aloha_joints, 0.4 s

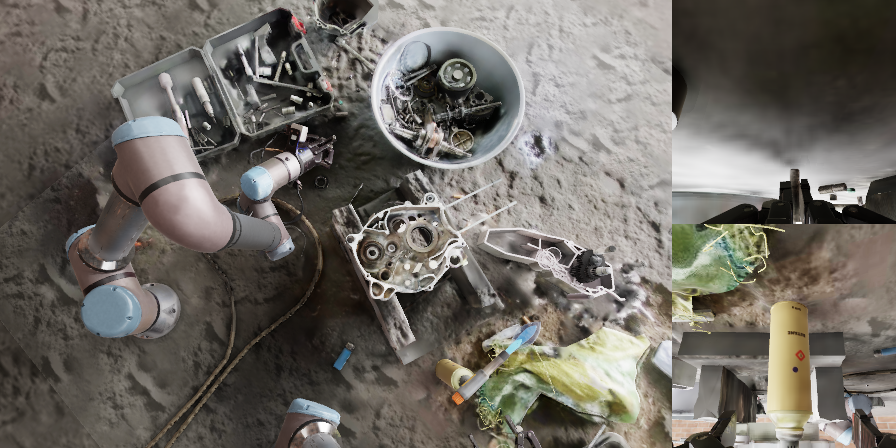R joints 24 -69 100 -64 -51 -157, 427 -495 163, 31 85 -42, -94 34 0, 87. L joints 74 -45 121 -225 -76 -8, 697 279 31, 86 0 -50, 1 100 0, 8. Camera 374 -68 1097, 14 15 -98, 71 -71 0
[1.284, -0.777, 2.111, -3.918, -1.322, -0.133, 0.10, 0.425, -1.207, 1.743, -1.120, -0.890, -2.738, 0.99]

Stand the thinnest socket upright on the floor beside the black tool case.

[1.281, -0.771, 2.107, -3.924, -1.318, -0.138, 0.41, 0.425, -1.207, 1.743, -1.120, -0.890, -2.738, 1.00]
